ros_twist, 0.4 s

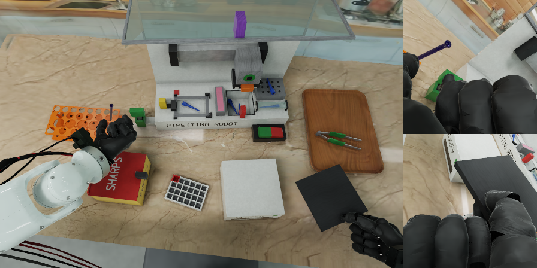R 278 -316 126, 59 81 -6, 4 4 100, 4, tips -18 -123 184, -5 -140 190, -24 -119 108, -11 -113 98, 0 -120 88. L 476 270 129, 85 49 -20, 44 -86 -26, 37, tips -48 130 201, -38 169 196, -32 128 106, -16 126 95, -5 130 83. Camera 164 13 777, 41 3 -91, 9 -100 1

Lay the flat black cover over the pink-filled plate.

right_twist: {linear: {x: -0.014, y: -0.060, z: -0.045}, angular: {x: 0.01, y: 0.01, z: -0.17}}
right_gripper: {position: 0.000}
right_thumb: {thumb_x: 0.000, thumb_y: 0.000, thumb_z: 0.000}
right_index: {index_x: 0.000, index_y: 0.000, index_z: 0.000}
right_middle: {middle_x: 0.000, middle_y: 0.000, middle_z: 0.000}
right_ring: {ring_x: 0.000, ring_y: 0.000, ring_z: 0.000}
right_little: {little_x: 0.000, little_y: 0.000, little_z: 0.000}
left_twist: {linear: {x: 0.000, y: 0.000, z: 0.000}, angular: {x: 0.00, y: 0.00, z: 0.00}}
left_gripper: {position: 0.036}
left_thumb: {thumb_x: 0.000, thumb_y: 0.000, thumb_z: 0.000}
left_index: {index_x: 0.000, index_y: 0.000, index_z: 0.000}
left_middle: {middle_x: 0.000, middle_y: 0.000, middle_z: 0.000}
left_ring: {ring_x: 0.000, ring_y: 0.000, ring_z: 0.000}
left_little: {little_x: 0.000, little_y: 0.000, little_z: 0.000}
